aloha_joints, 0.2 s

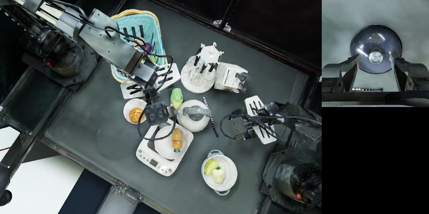R joints -26 -7 49 1 47 -70, 108 -248 34, 1 1 -100, -71 -70 -1, 54. L joints -1 0 11 8 67 41, 29 82 177, 14 -19 -97, 69 -69 23, 46. Camera -117 0 707, 18 9 -98, 47 -88 1
[-0.019, -0.004, 0.192, 0.144, 1.177, 0.708, 0.72, -0.447, -0.119, 0.847, 0.018, 0.817, -1.221, 0.85]

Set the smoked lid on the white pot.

[0.154, -0.138, 0.357, 0.142, 1.176, 0.725, 0.73, -0.445, -0.087, 0.868, 0.019, 0.775, -1.224, 0.84]
